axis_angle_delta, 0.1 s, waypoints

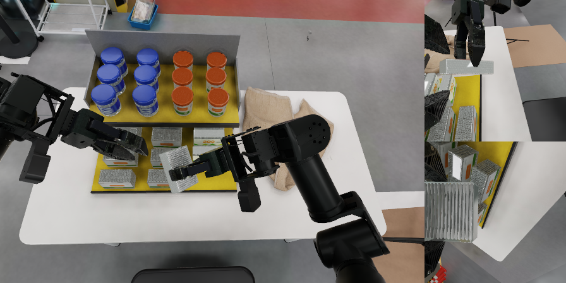R 381 44 220, 8 71 -70, -53 63 57, 77. L 391 129 301, -10 -71 -70, 10 69 -71, 55. Camera 149 -2 866, 44 -6 -89, -2 -100 6

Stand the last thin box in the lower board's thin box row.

right position: 0.0 1.2 0.2; rotation: -0.01 -0.85 0.52 5.0; gripper: 3.6
left position: 0.1 0.1 0.0; rotation: 0.63 0.43 0.65 0.3
